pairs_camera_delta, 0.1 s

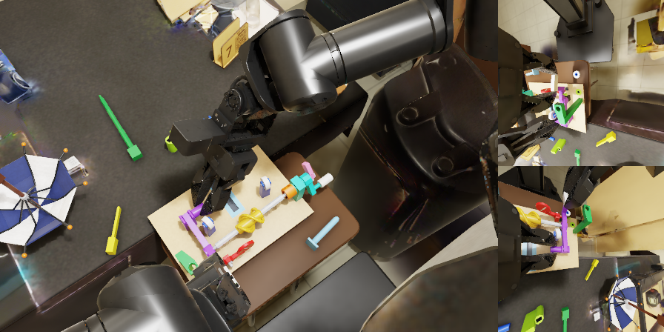R -91 78 764, -41 71 58, -59 -69 42, 15. L -33 192 690, 9 8 99, -57 -81 12, 43. Camera 787, 0 -42 -91

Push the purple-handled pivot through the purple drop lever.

R: position x=-2 y=+3 z=-1 rotation rx=+0.1 ry=-0.3 rz=+0.0 grip=-15 | L: position x=-1 y=+1 z=+1 rotation rx=+0.4 ry=-0.4 rz=+0.2 grip=-43
